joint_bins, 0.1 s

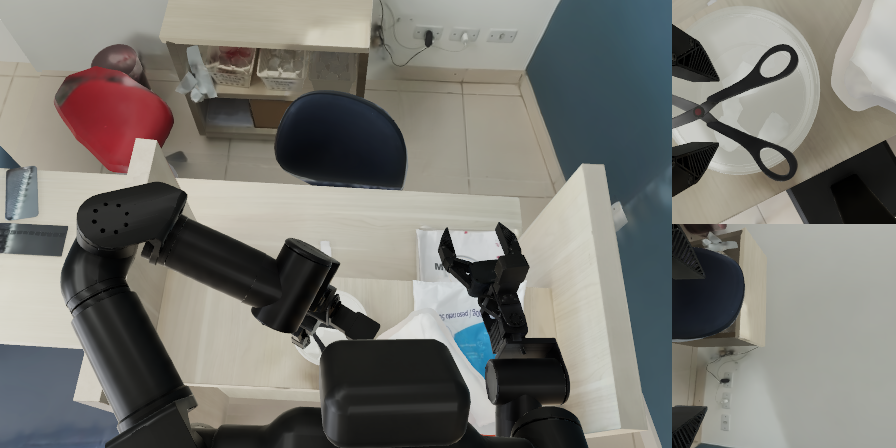R joints 21 -7 -4 -137 -9 34 8, 480 -214 403, 96 17 -24, 17 -99 -3, 103. L joints -107 34 -116 -141 51 67 -27, 269 94 321, 0 -1 -100, -88 48 0, 56. Camera -2 58 1432, 41 0 -91, 5 -100 2

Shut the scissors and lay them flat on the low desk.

128 128 128 128 128 128 128 255 129 128 127 128 127 128 129 136
